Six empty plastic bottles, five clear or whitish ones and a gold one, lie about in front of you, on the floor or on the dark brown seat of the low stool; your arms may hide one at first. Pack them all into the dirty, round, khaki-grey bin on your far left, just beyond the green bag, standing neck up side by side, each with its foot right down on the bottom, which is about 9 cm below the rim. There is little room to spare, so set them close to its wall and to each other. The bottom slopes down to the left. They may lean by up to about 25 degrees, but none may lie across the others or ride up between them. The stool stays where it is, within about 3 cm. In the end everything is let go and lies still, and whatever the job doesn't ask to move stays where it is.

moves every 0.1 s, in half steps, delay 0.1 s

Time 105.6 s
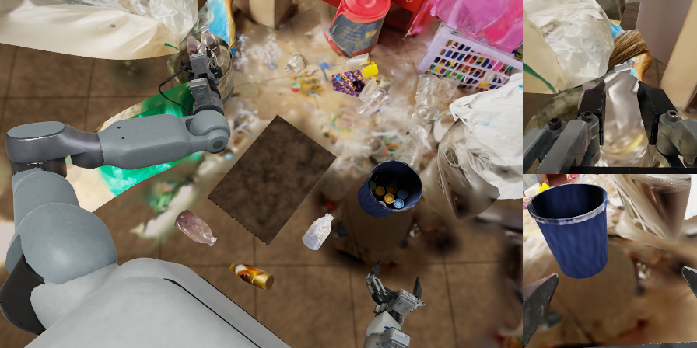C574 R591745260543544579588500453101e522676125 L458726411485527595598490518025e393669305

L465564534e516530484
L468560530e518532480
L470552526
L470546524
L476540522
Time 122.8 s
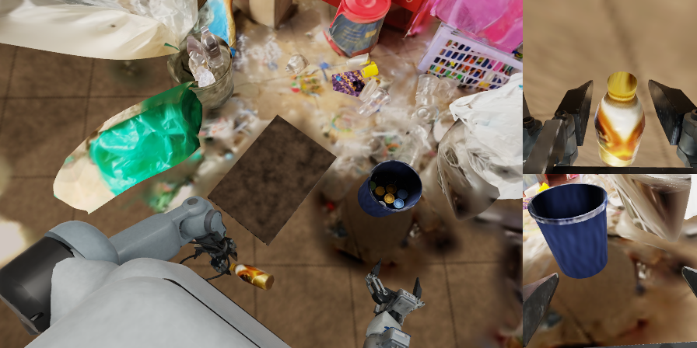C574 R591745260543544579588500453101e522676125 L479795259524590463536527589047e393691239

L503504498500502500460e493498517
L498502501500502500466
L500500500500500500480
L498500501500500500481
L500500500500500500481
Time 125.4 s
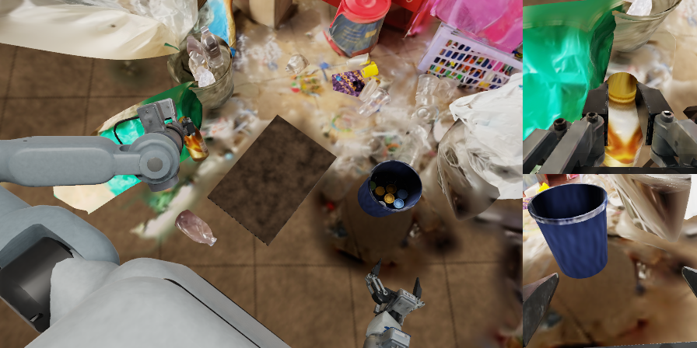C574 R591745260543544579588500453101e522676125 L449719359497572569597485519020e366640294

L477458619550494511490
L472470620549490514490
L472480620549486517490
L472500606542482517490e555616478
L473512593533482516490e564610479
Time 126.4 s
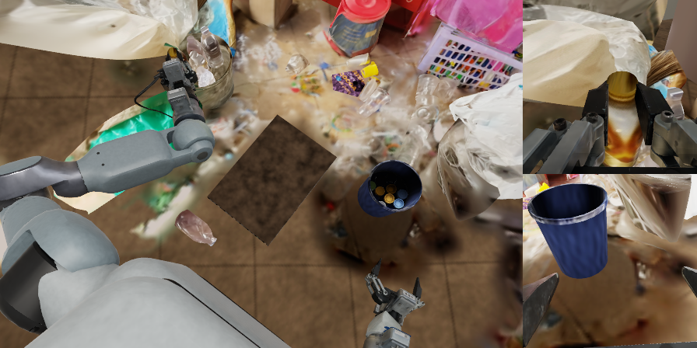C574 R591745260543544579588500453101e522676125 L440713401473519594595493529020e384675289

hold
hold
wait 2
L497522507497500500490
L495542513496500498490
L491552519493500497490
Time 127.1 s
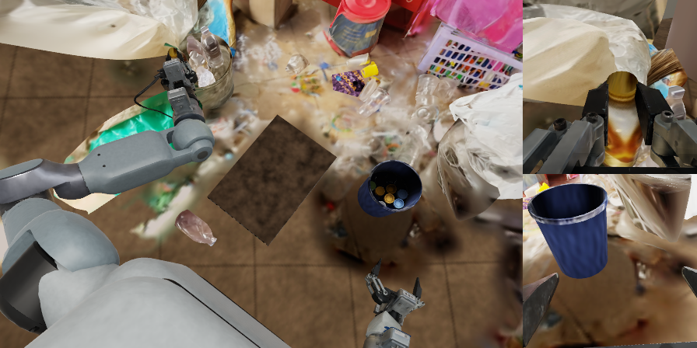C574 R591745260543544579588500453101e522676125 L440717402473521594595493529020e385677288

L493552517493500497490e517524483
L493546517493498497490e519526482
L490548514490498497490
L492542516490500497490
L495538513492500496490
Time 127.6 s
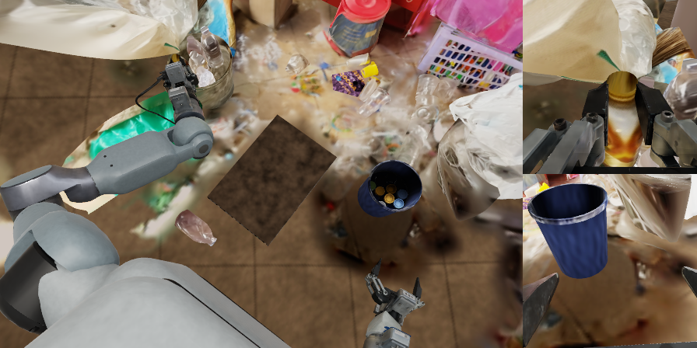C574 R591745260543544579588500453101e522676125 L439729405474527593595493529020e388680286

L496538512492500496490
L498538511492500499490
L498534511492500499490
L501534509492500496490
L501532509492500496490e514514495
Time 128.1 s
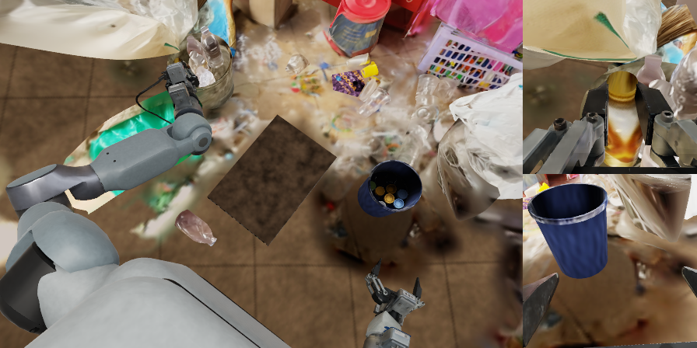C574 R591745260543544579588500453101e522676125 L439739408476536590595492529020e391682287

L501530509492500496490e514514495
L500526507493498497490
L500524507493500497490
L503514505
L498504501
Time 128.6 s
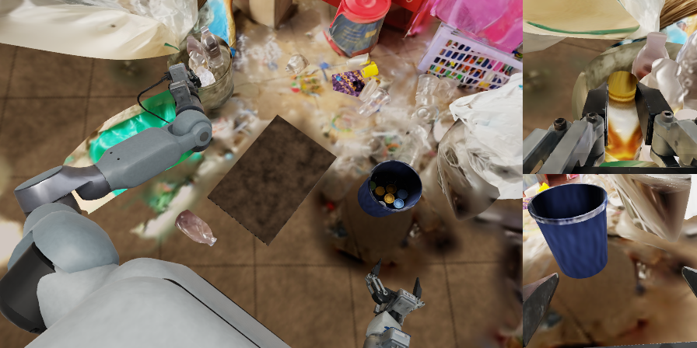C574 R591745260543544579588500453101e522676125 L439746409477542588595492529020e393684286

hold
hold
L501498502500498500524
L501498502500498500524
L504488492493510500520
L507476483484520502506
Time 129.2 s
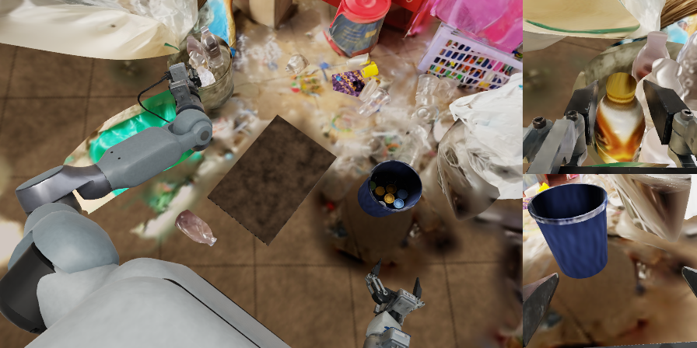C574 R591745260543544579588500453101e522676125 L440746409478543588596492528040e392682287

L517456461475530506500
L531448439466540507500
L540452408462544512500
L543460384462544515500
L547480369464540515517
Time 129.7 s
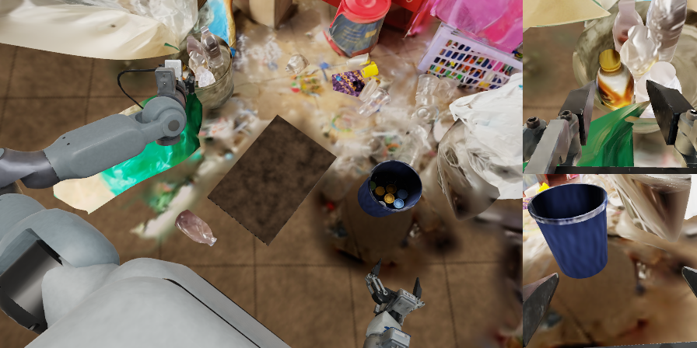C574 R591745260543544579588500453101e522676125 L445737390500570572600505495043e373661289

L541486371470536516517e469440505
L539502367470534516512e481460501
L535506370473530517500
L532512372477530516500
L535518370477530516500e504488517
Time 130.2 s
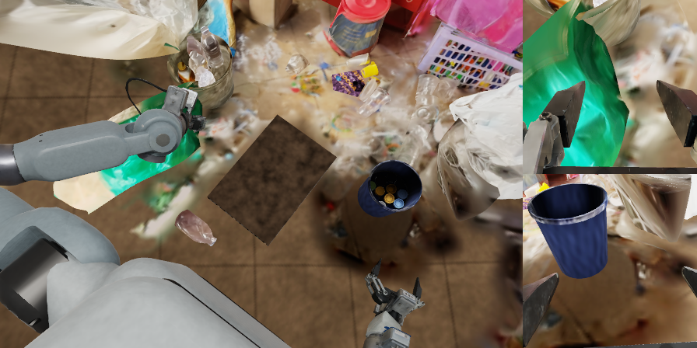C574 R591745260543544579588500453101e522676125 L454738357506586550592514464060e368650291

L530524369478530518500e511502519
L533524374481530518500
L531532370481532518500
L534534371482534515500e527542508
L527538376484536516500e533538516
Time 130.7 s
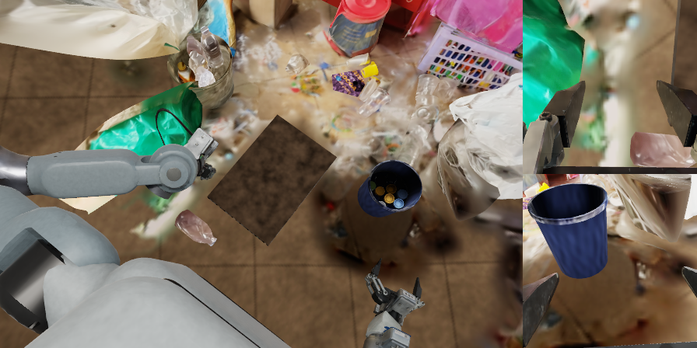C574 R591745260543544579588500453101e522676125 L460745327502594534577520440060e371654293

L528542377485538518500
L526550377485542520500
L522552379486548522500e584516585
L514562388487558524500e613508604
L511568394488566525500
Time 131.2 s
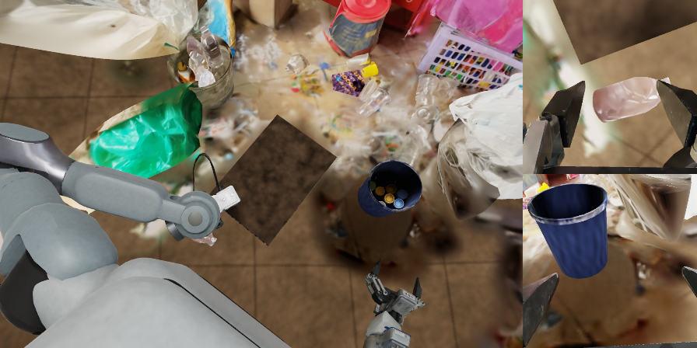C574 R591745260543544579588500453101e522676125 L467759292495598520540520410060e392661308

L500574414492576527500
L494574433494582526500
L484568470499580523500e720456582
L480560497501576519500e713452548
L479548519504564517500
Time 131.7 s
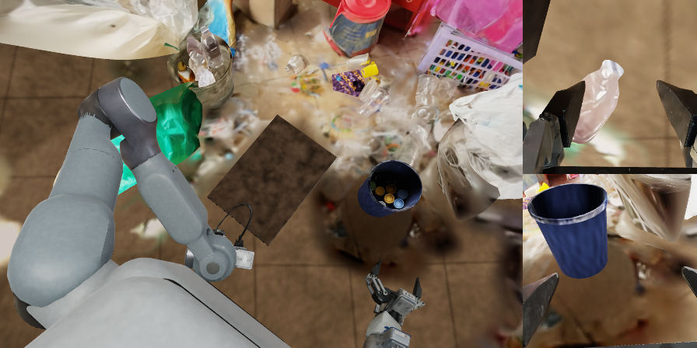C574 R591745260543544579588500453101e522676125 L466776273488598518470513405060e435658328

L481538525504554512500
L486528522501540509500e606470494
L488520521503532508500e589474491
L498510518502518503500
L497502510
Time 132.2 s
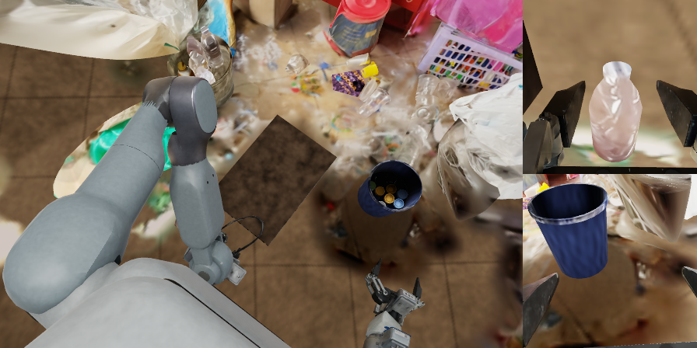C574 R591745260543544579588500453101e522676125 L463783276487597522440510421060e462652329

L503500508
L503500505
L503500505
L502500503
hold
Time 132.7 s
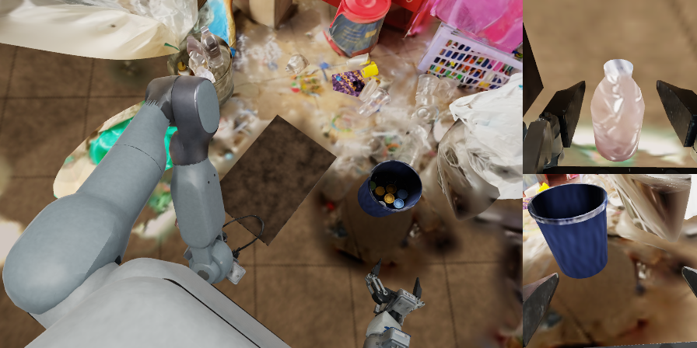C574 R591745260543544579588500453101e522676125 L463783277488597522440511421060e463651328

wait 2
L499518506
L497536510
L491540509e539508482
L493534507e552502480
L495526511
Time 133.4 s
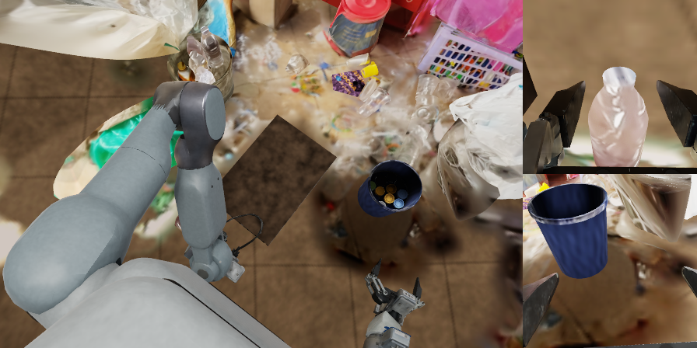C574 R591745260543544579588500453101e522676125 L463790278488597522440511421060e467653326

L494524512
L495520503500500500460
L497516502500500500460e524504488
L496508501500500500460e523500491
L498502501501500502471
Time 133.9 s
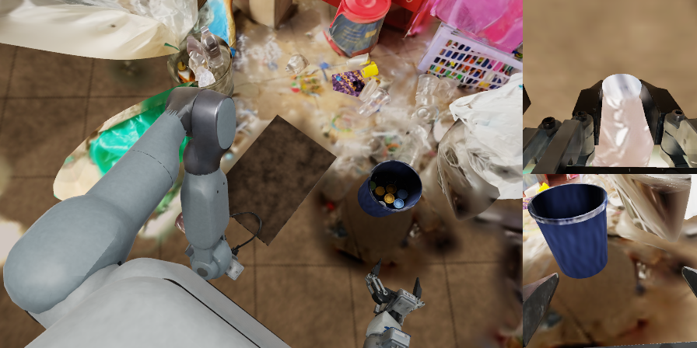C574 R591745260543544579588500453101e522676125 L462794280488597523440511421028e471654324

L498500501500498500473
L500500500500500500473
L499500498500500500474
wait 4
L494484499503484498490
L492468499504466495490
L488442504506446488490
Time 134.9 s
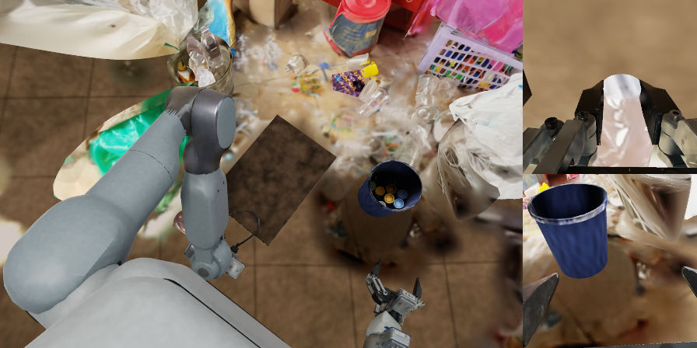C574 R591745260543544579588500453101e522676125 L461791280487596524450514415027e466651326

L490422514511432485490
L491404533511426480490
L500396552513424476490
L501394575517430476490
L509398582517440476490
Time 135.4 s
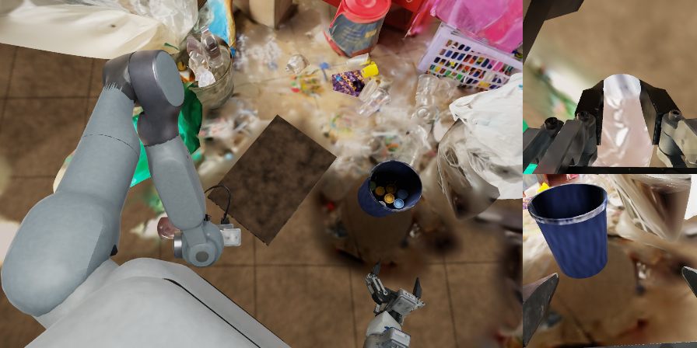C574 R591745260543544579588500453101e522676125 L458768293487595528516530406027e441639335

L510404591518448477490
L513408598520452476490
L514414603521458478490e399438488
L515418607522462479490
L518422612525464480490
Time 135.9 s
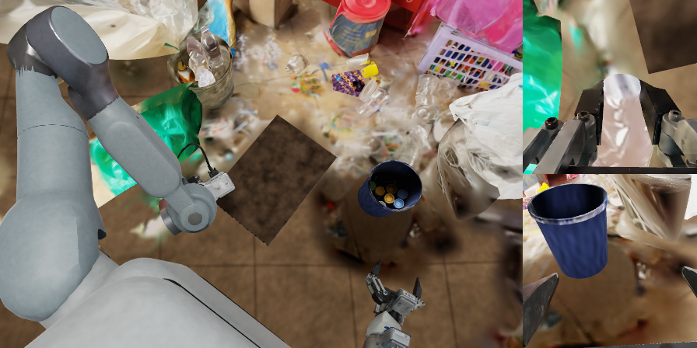C574 R591745260543544579588500453101e522676125 L460747316491592539555537425027e417623336

L518424615526468482490
L517428618526470482490
L517430621526472482490
L514434624527474483490
L514436624527474483490
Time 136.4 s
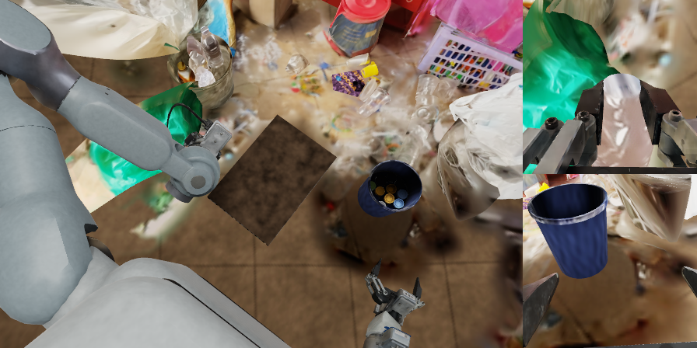C574 R591745260543544579588500453101e522676125 L464728348492581558580540455027e403614331

L512440628529476482490
L514442630530478484490
L510446632532478482490
L513448633533478481490
L509458633535476480490
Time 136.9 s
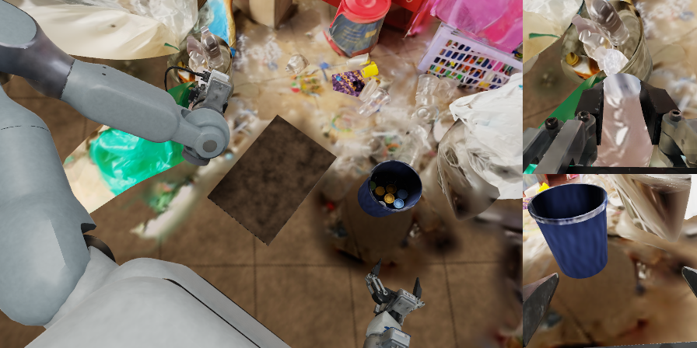C574 R591745260543544579588500453101e522676125 L467714380490564576593534483027e403614331

L507464635537476479490
L499478633539474475490e535536515
L496488630542472470490e543552516
L488510601537472469490
L484522578532474470490
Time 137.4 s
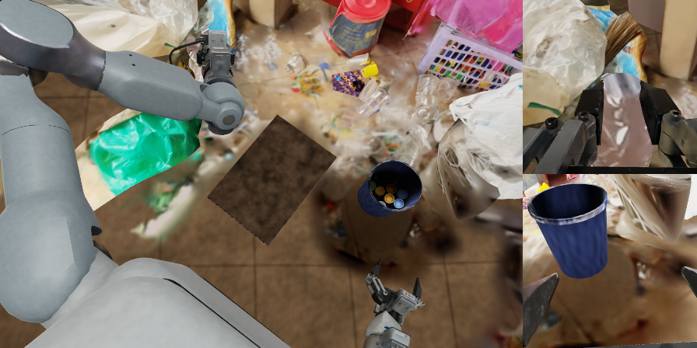C574 R591745260543544579588500453101e522676125 L468708411483538591599509514027e411621334

L482528547526480474490
L484528529519486479490e501568492
L489518512509492489490e489550491
L488512504502496496490
L498500504
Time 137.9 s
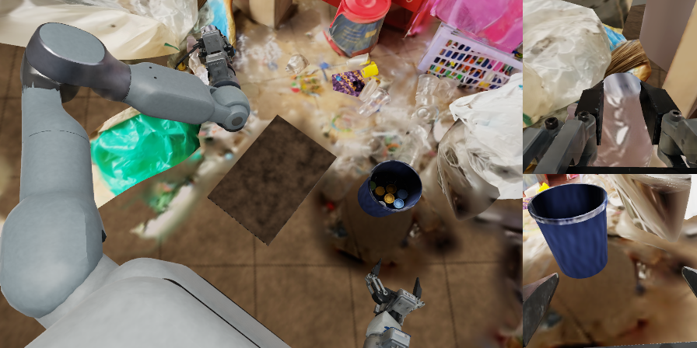C574 R591745260543544579588500453101e522676125 L465713418478528594597492525027e415633334

hold
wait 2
L495520506
L491542509
L489554505e495554486
L493554505e493562483
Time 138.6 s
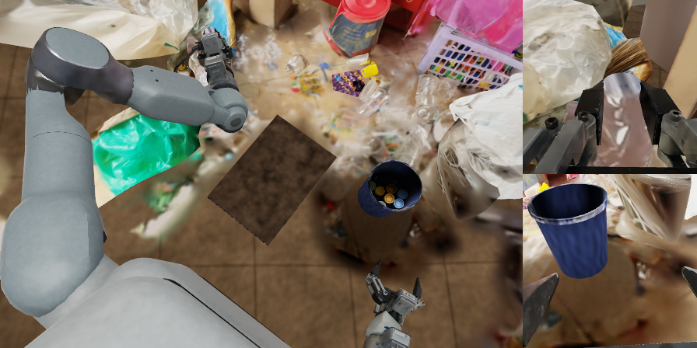C574 R591745260543544579588500453101e522676125 L465719419479527594597491524027e416638333

L493554500
L499552498
L503546500e503550483
L501542502e497556478
L499542498
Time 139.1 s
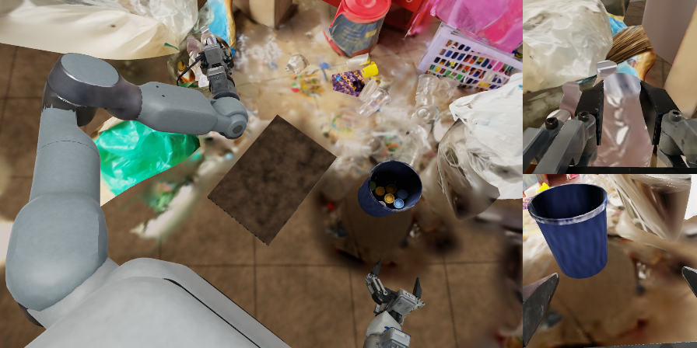C574 R591745260543544579588500453101e522676125 L464731420479527594597491524027e417650330

L502538499
L503534500
L502534499e497546475
L502530499e492552471
L498534497
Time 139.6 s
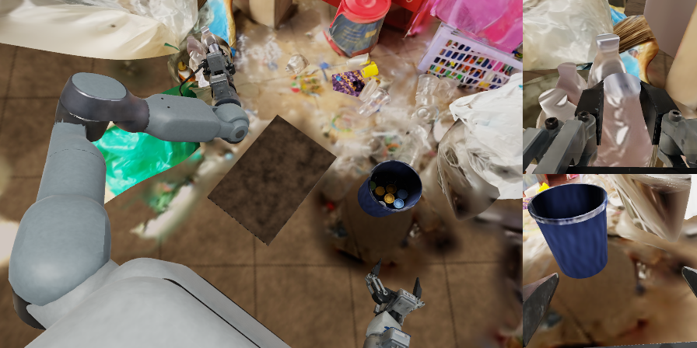C574 R591745260543544579588500453101e522676125 L464740420479527594597492524027e417658326

L502518499
L500506500
hold
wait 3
L502500499499500498517
L502500499499500498517
